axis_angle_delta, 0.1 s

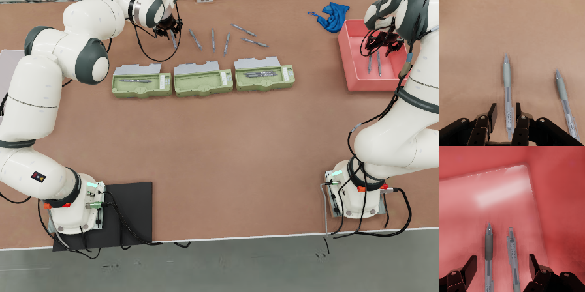R 568 -768 32, -3 -12 -99, -25 -96 12, 73. L 715 171 42, 16 -7 -98, 15 -98 10, 30. Camera -247 -3 1105, 35 -2 -94, -5 -100 0

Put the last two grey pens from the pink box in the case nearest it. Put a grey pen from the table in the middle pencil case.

right position: -0.5 0.3 0.0; rotation: 0.45 0.89 -0.12 0.5; gripper: 7.3
left position: -0.3 0.0 0.0; rotation: -0.09 0.99 0.06 0.3; gripper: 3.0
